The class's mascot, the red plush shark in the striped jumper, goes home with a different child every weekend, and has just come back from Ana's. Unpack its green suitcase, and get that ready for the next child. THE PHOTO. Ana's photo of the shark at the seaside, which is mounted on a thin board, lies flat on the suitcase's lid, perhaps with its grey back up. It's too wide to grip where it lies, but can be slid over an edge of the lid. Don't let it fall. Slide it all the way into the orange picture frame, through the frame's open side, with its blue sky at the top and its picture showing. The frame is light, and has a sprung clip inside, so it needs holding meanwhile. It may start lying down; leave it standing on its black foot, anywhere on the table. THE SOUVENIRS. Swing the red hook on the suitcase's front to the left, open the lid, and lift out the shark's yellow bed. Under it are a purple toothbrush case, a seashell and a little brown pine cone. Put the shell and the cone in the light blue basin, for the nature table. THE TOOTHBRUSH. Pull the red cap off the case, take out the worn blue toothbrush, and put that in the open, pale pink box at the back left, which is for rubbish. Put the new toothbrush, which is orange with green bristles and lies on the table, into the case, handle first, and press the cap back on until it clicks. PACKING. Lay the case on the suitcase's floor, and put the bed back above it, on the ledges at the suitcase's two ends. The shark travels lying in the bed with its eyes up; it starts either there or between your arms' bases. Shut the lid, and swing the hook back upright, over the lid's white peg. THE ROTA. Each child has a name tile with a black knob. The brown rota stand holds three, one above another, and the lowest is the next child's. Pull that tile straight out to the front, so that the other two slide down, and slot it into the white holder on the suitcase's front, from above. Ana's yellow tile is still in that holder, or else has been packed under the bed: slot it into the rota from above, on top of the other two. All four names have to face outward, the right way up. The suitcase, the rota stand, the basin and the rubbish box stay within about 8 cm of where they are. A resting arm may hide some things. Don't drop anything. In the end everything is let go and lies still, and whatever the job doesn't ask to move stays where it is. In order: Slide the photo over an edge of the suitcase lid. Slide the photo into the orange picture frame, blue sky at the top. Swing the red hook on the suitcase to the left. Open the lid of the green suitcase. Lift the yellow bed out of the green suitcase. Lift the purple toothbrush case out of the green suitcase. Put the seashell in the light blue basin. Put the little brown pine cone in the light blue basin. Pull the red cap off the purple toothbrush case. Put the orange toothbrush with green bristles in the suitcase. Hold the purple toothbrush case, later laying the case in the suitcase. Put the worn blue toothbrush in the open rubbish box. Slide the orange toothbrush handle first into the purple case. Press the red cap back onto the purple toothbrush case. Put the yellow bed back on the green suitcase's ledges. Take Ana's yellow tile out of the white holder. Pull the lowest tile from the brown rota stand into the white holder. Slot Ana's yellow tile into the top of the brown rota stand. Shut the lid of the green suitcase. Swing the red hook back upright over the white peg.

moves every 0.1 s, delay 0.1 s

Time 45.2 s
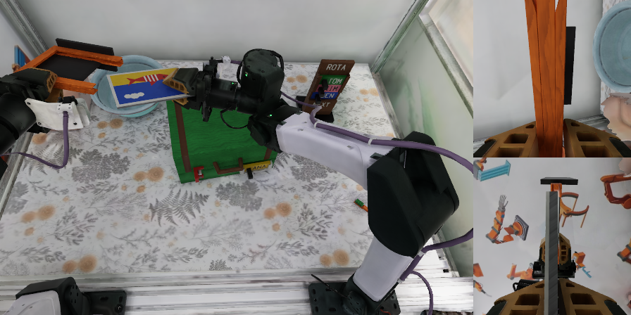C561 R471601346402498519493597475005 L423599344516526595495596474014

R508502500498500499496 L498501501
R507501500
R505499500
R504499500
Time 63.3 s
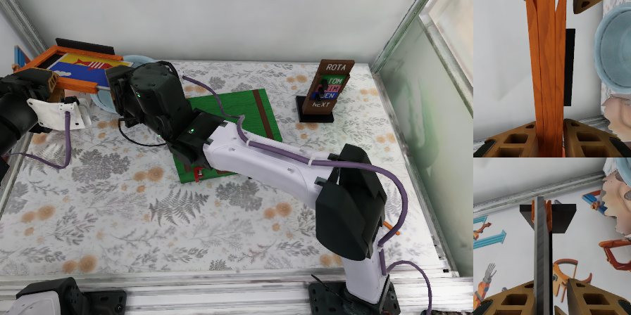C561 R444603349427514567494596473018 L424599344516526595495597474014

R506497503500503498500 L499503501
R506498503500503498500 L500503501
R506498503500503498482 L501502501
R506498503500503498482 L502502501
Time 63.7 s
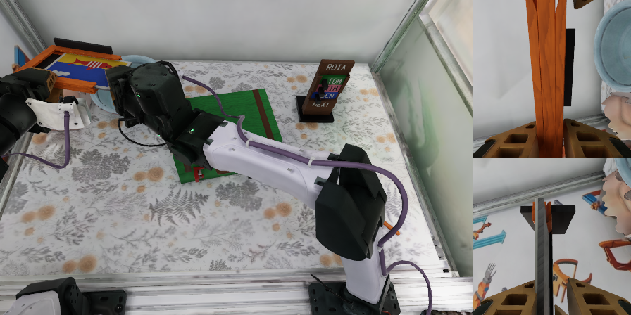C561 R444603350427513567493596474011 L423599344516526595495596474014

R506500503499503498495 L501499501
R506499504499503498500 L501498501
R506499503499503498500 L501498501
R505498502499503498496 L501497501
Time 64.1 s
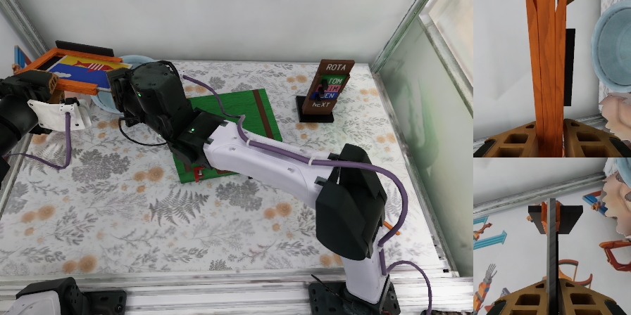C561 R445603350427514567494596474005 L423600344516527595495596473014

R504498502 L500497500
R504497502 L500496500
R504496502 L500495499
R504496502 L500495500
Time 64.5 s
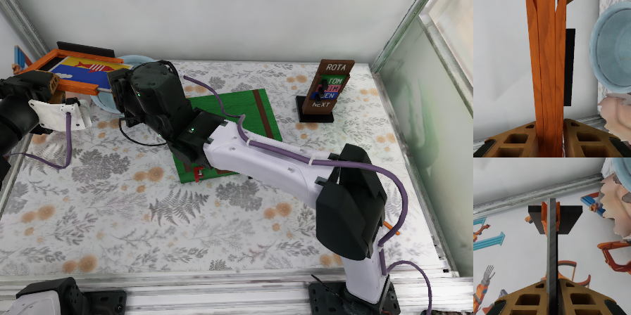C561 R445604350428515568495596473005 L423601344516528595495596473014

R503496501 L500495500
R503497502 L500496500
R502497501 L500496500
R502497501 L500496500
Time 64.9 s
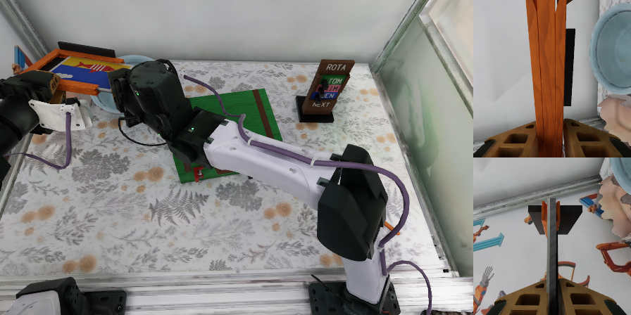C561 R445603350429516568496596473005 L423601344517528595496596473014

R502498502 L499496500
R501498502 L499496500
R501498501 L499496500
R501498501 L499496500
R501498502 L499496500
R501498502 L499496500
R501498501 L499496500
R501498501 L499496500
R501498501 L499497500
L499498500
L499498499
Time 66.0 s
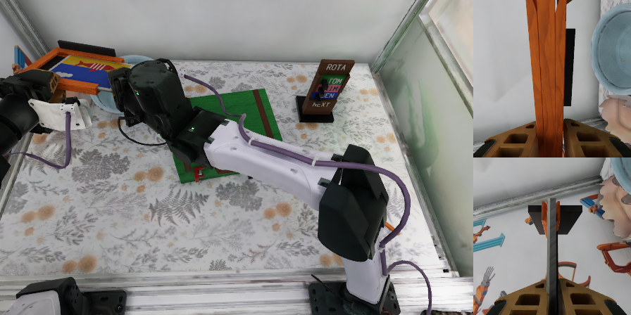C561 R445603350429516569495596473005 L423600344517527595495596473014

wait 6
R491507503499501499496
R483513505497501497496
R480517506497502497496
R476525507496501497496 L501508500
R476531506495501497496 L505514500496503499490
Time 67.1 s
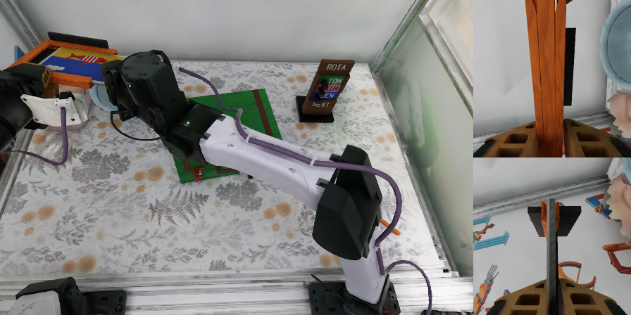C561 R443599350429514569495597475005 L421596344513524596495597477014

R479531505495501497496 L507514499496504499490
R478522504497500499496 L509513499496505499490
R476513503499498502496 L512513499496506498490
R477514502499498502496 L514513499496507498490
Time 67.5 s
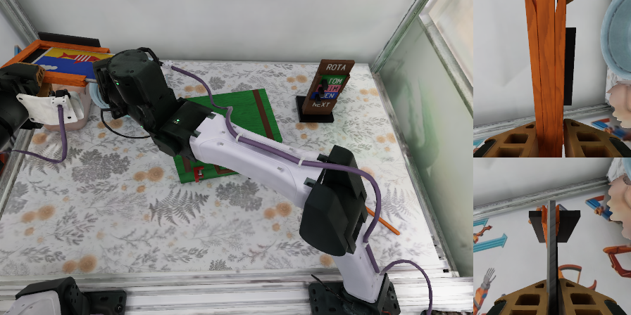C561 R439599352431515570496597475005 L418596344508524597496597477014

R481515501498497502496 L517514499495509498490
R484515499498497502496 L519515498495510498490
R484515499498497502496 L520515498495511497490
R484515499498497502496 L520515498495511497490
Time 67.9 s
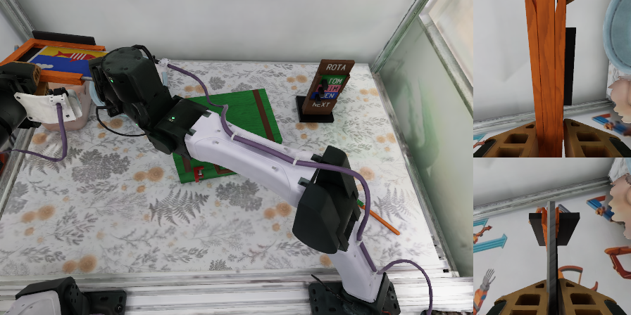C561 R438599352431515571496597475005 L417596345505523597496597477014

R484516499498497502496 L519515498495510498490
R484516499498497502496 L519515498495511498490
R484516499498497502496 L519515498495511498490
R496503495501495506496 L519515498495511498490
R509489493504494509496 L519515498495511498490
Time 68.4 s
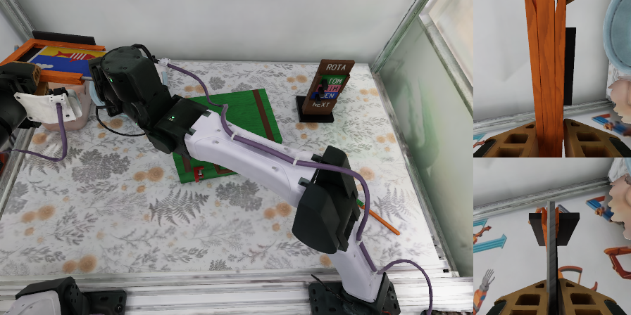C561 R438599352431516571496597475005 L417596345505523597496597477014

R516503492501495505496 L520515498495511498490
R519513491498496501496 L515513499496508497490
R512512494498496501496 L508510499497505497490
R504509495499495501526 L501507500
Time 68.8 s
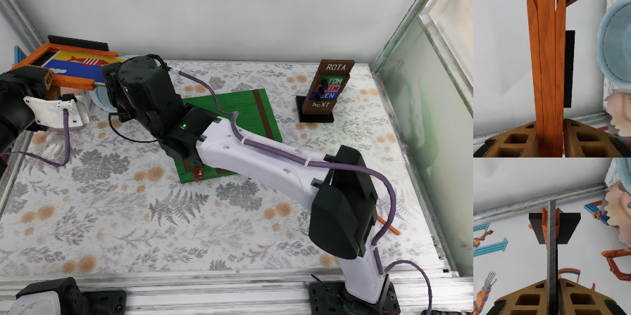C561 R444601351433516572495597474005 L423598344515526595495597475014

R499504497500494502526 L498503501
R497502497500493502518 L495502501
R492499492500492503500 L492502502499496501490
R489497488501491503500 L492502502499495501490
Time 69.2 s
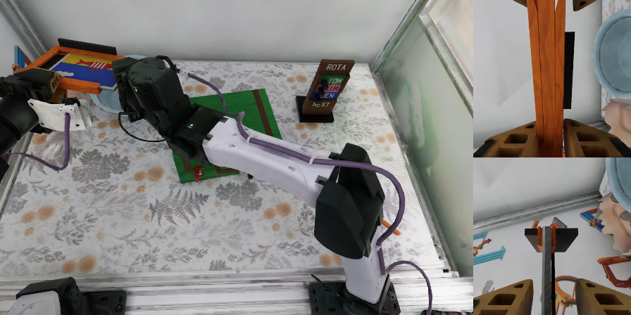C561 R448603354435517574495596473030 L425599344520526595495597474014

R488497487501491503500 L494502502499496501490
R491486487503490505500 L494502502500496501490
R495473487506490507500 L495501502500496501490
R493471486507484509500 L496500501
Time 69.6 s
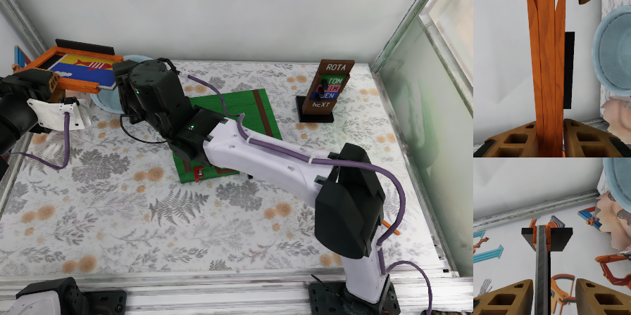C561 R447604353433517572496596473030 L424599344518527595495596474014

R488473483508477509500 L498500501
R488487487506473507500
R489502491505471505500
R490506492505471505500
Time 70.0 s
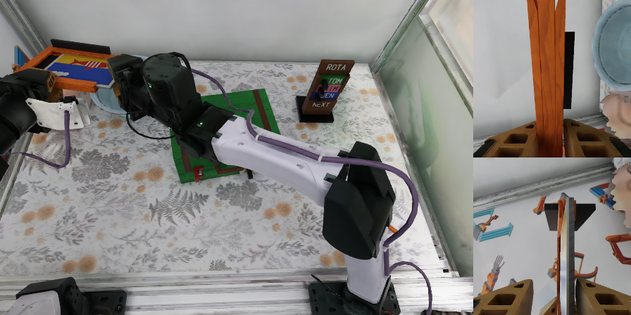C561 R446599350422509561492597475030 L422599344515527595495596474014

R489506491505471505500
R489503490505472505500
R489502491504472506500
R489505491504473506500 L500503499
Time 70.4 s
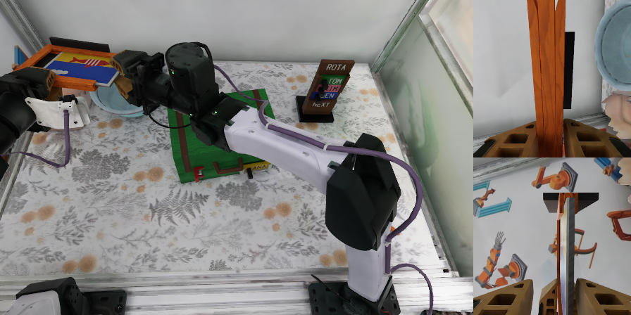C561 R447598350410504543493597475030 L422599344515526596495597475014

R489506492503473506500 L500503499
R489508495502478505500 L501503499
R489510497501483503500 L501502499
R490512499501487501500
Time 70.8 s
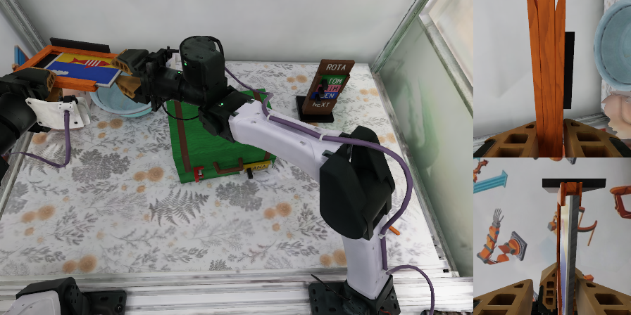C561 R447599350403500526493597475030 L422599344515526595495597474014

R491514500500490500500
R492516503499491500500
R492517503499493500500
R492516504499494500500
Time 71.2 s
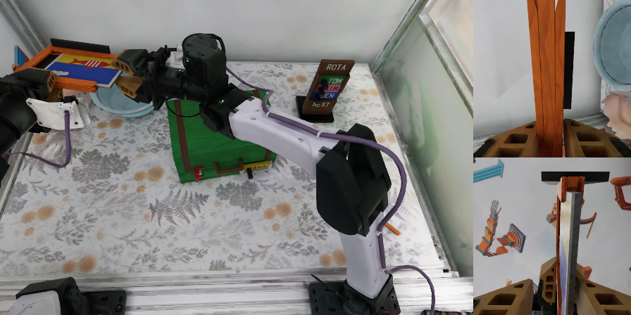C561 R447599350402499520494597475030 L422599344515526595495596474014

R492516503499495499500
R492514502499495500500
R492514503499495500500
R492515503499496499500
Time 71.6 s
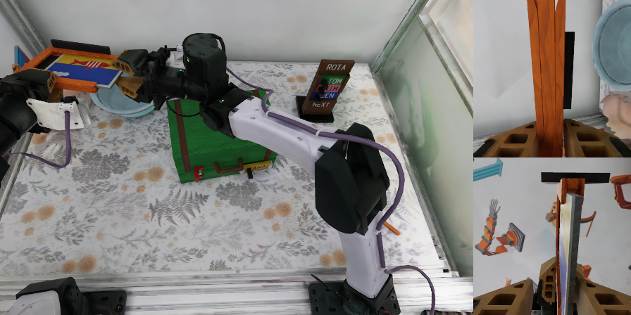C561 R447599350402499519494597475030 L422600344515527595495596474014

R493514503499497499500
R496511501
R498504500
hold
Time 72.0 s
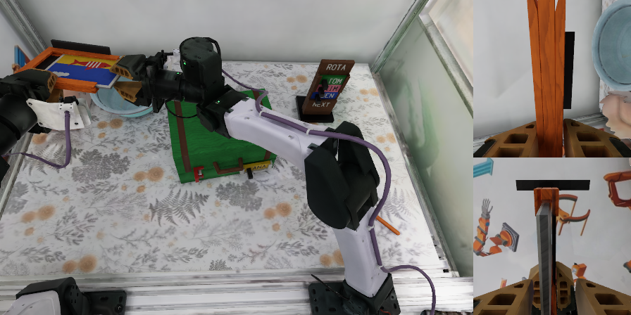C561 R445603351401500516496596473030 L422600344515527595495596474014

R500497500
R500498501
hold
hold
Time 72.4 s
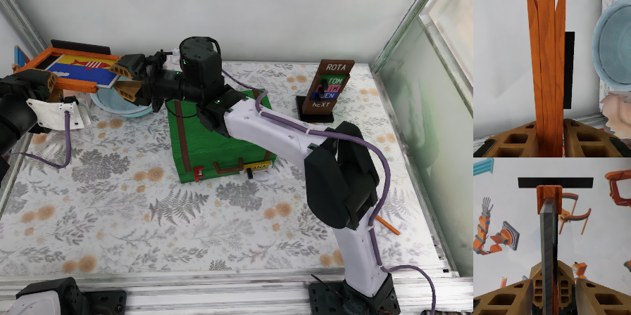C561 R445603350401500515496596474030 L422600344515527595495596474014

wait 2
R497507501498501498500
R493512502496502496500
R492506502498501498500
R493501501500500500500
R496502500499500499495
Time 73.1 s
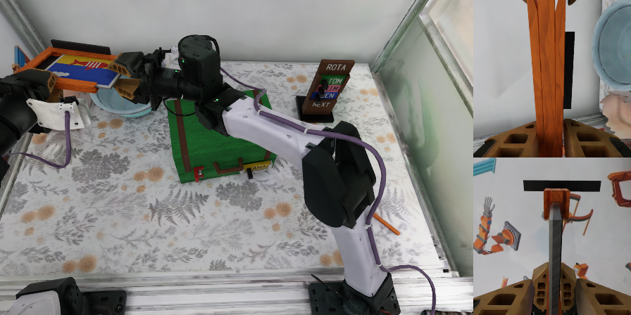C561 R444602351401499515495597475030 L422600344515527595495596474014

R497503499499500499495
R497504499499500499492
R497505499499500499492
R497505499499500499492
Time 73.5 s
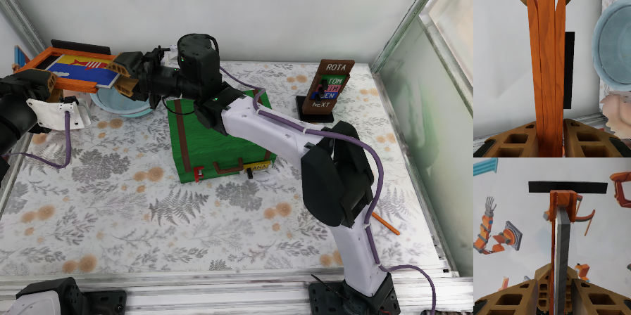C561 R444601352401498515494597475021 L422600344515527595495596474014

R497505498498500499492
R498504499499500499493
R499503499499501499494
R499503499499501499495
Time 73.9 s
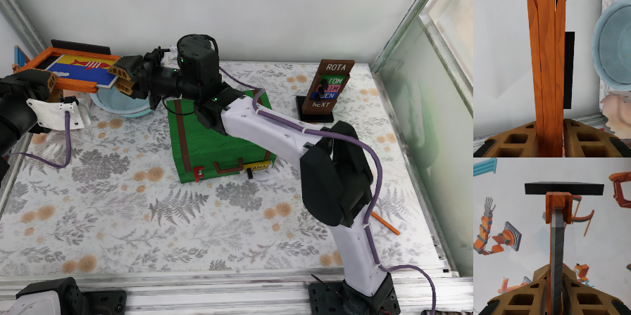C561 R444602352401498515494597475010 L422600344515527595495596474014

R499502500499501499495
R500501499500500499495
R499501499500500499495
hold
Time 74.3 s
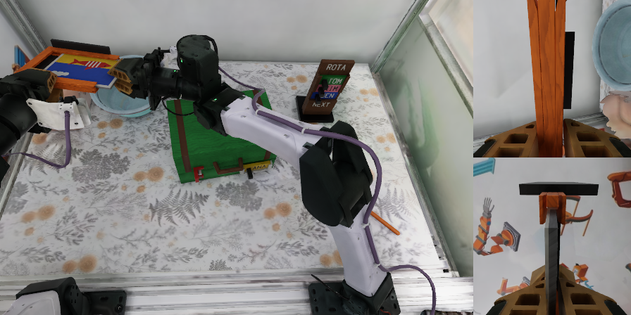C561 R443603352401499515495596474005 L422600344515527595495596474014

R500501499500500499506
R499501499
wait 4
R498505497498500498500
R496510495496499497500 L500498500
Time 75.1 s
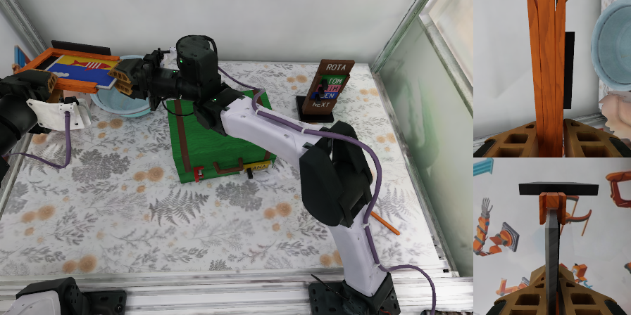C561 R443603352401500515496596474005 L422600344515527595495596473014

R489511495495496497500 L500497501
R482512495495494497500 L500497501
R476513496495492498500 L501497501
R474514496496492498500 L503497501
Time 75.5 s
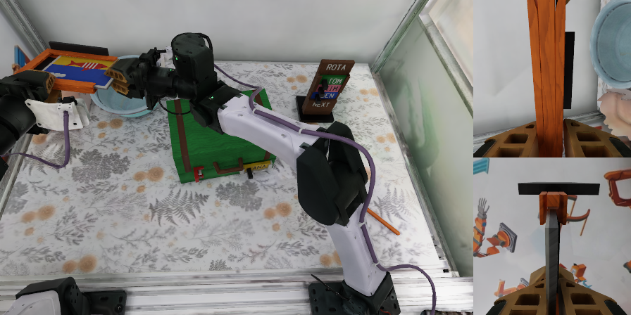C561 R441603352401501514497596473005 L421600344513528595496596473014

R475514494495492498500 L504497501
R476515493495492498500 L506497500501503499490
R477517491495491498500 L507498500501504499490
R478518490494491497500 L507498500500504499490
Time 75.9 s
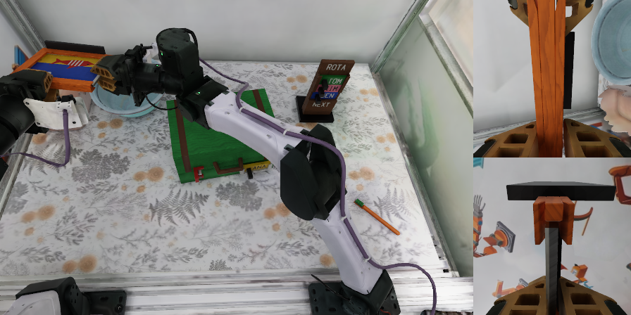C561 R434603353400500510497596474005 L420600344510527596496596473014

R476522488493491496500 L510499499500506499490
R475525487492491495500 L513499499500507499490
R478525486492492495500 L516499499500509499490
R479513487496493499500 L520499499500510498490
